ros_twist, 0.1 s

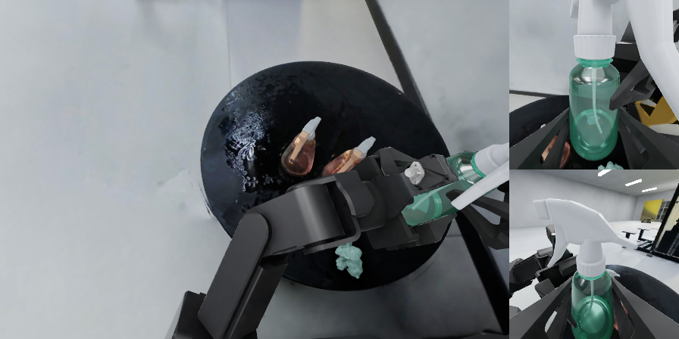R 460 -132 335, 57 82 -7, 82 -57 0, 53. L 460 -123 289, 18 -98 -11, -98 -18 -1, 68. Camera 372 117 573, 41 -5 -91, -6 -100 3

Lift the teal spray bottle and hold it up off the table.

right_twist: {linear: {x: -0.001, y: 0.000, z: 0.006}, angular: {x: 0.05, y: 0.08, z: 0.00}}
right_gripper: {position: 0.034}
left_twist: {linear: {x: 0.001, y: 0.001, z: -0.009}, angular: {x: 0.07, y: 0.07, z: -0.06}}
left_gripper: {position: 0.100}
